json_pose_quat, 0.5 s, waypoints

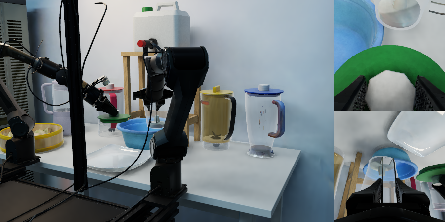R 207 -127 214, 58 41 -70, -57 82 1, 23. L 196 36 188, 50 -61 -62, -78 -63 0, 40. Camera -817 -725 421, 87 46 -18, 47 -88 -1
{"right": {"position": [0.207, -0.127, 0.214], "rotation": [0.368, -0.273, 0.881, 0.118], "gripper": 0.023}, "left": {"position": [0.196, 0.036, 0.188], "rotation": [0.188, 0.811, -0.387, 0.396], "gripper": 0.040}}

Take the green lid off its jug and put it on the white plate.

{"right": {"gripper": 0.000}, "left": {"position": [0.170, 0.012, 0.095], "rotation": [0.227, 0.767, -0.459, 0.387], "gripper": 0.000}}
